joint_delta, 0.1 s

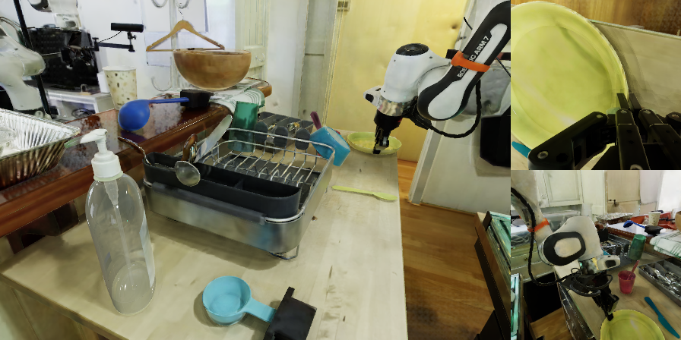R joints -41 15 -6 -138 -52 168 -8, 386 -386 23, 7 -36 -93, -18 91 -37, 2. Camera 392 585 378, 37 -81 -45, -91 -42 2

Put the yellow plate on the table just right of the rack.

R493471514486531484472498
